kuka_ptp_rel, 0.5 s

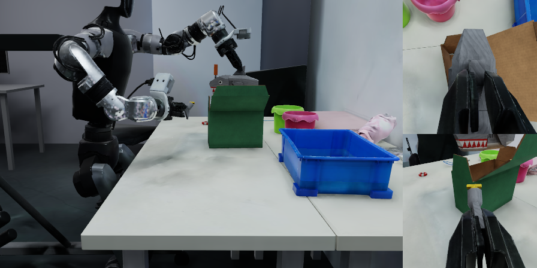R joints -3 -76 40 2 68 -45 44, 231 -160 144, 55 83 -8, 84 -55 -1, 5. L joints -101 7 0 53 -92 76 83, 401 -2 245, 55 -7 -83, -11 -99 1, 12. Camera 307 -1138 272, -2 98 -20, 100 2 0

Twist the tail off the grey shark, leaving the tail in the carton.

R: GRIP(0.0)
L: PTP_REL {A1 5.27, A2 -1.43, A3 -2.72, A4 -1.99, A5 5.21, A6 -5.94, A7 -3.75}
L: GRIP(0.0)
